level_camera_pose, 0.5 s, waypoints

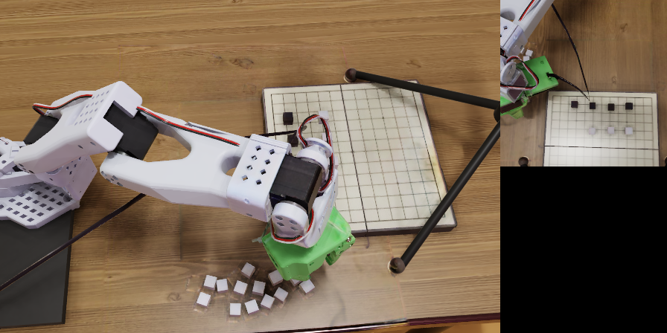R 64 474 140, 16 99 -7, -86 10 -50, 22. Camera 526, 0 89 46, 100 0 0
R516618285516599493414510450022

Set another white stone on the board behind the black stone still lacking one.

R516622283515599493417508444023
